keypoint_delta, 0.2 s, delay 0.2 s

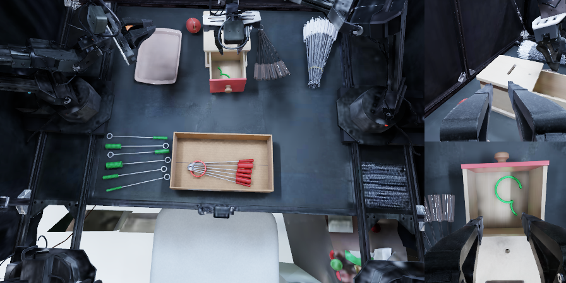R 48 677 448, 1 94 -34, -100 0 -4, 39. L -175 611 483, 86 4 51, 51 -1 -86, 16. Camera 831, -1 97 25, 100 1 0

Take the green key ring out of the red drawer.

R500499486480505516527505515 L500500500502500496498500504
